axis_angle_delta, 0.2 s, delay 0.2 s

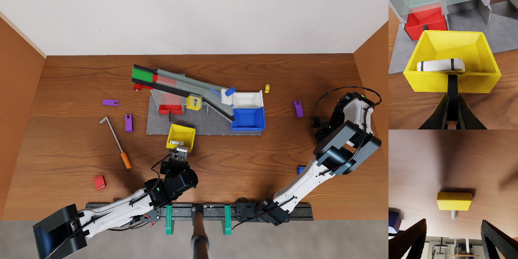R 257 -544 46, -48 -13 -87, 24 -97 1, 58. L 217 81 101, 83 -7 -56, -18 -97 -15, 10. Camera 49 9 891, 32 1 -95, 0 -100 -1

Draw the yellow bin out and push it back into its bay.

right position: 0.0 0.0 0.0; gripper: 5.9
left position: -3.3 2.2 3.6; rotation: 0.10 0.60 -0.79 13.1; gripper: 0.0
